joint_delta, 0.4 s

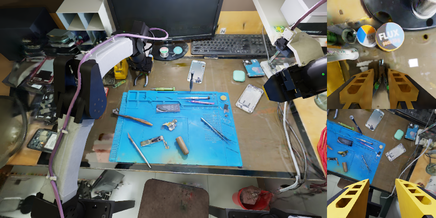R joints -2 80 84 -72 -8 -23, 304 -260 241, 37 12 -92, 37 -93 2, 48. L joints -14 152 133 -49 -5 -5, 579 136 11, 39 -2 -92, -14 -99 -4, 24. Camera 61 -6 552, 49 6 -87, 6 -100 -4

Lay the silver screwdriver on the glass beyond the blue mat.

R582595439668449256498 L501443504477491488501
